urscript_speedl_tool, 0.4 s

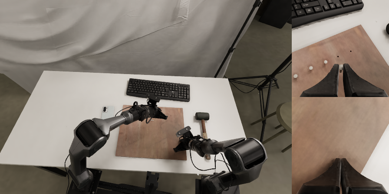R 215 925 316, -22 88 42, 89 0 46, 0. L 83 822 458, 49 74 45, 81 -20 -55, 6. Camera 946, 1 83 56, 100 -1 0

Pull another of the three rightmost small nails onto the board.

speedl(in_tool([0.000, -0.001, 0.000, 0.00, 0.00, 0.00]), a=5) # right
rq_move(255) # right
speedl(in_tool([-0.091, -0.045, -0.002, -0.11, -0.57, -0.40]), a=5) # left
rq_move(255) # left
